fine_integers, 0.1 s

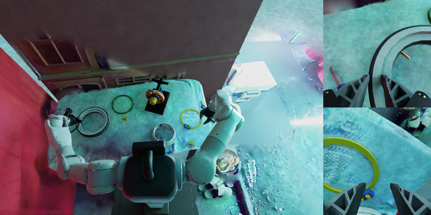R 424 -357 77, -14 30 -94, -90 -43 0, 42. L 489 533 74, 54 -14 -83, -22 -98 2, 19. Camera -169 -33 1320, 50 -3 -86, -5 -100 0
42409,-35688,7687,-24735,15668,4282,4187,48934,53340,7386,29138,-3185,8782,1902

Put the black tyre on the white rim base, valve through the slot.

42405,-35693,7685,-24735,15669,4282,4086,48945,52151,8381,29002,-3365,8524,620
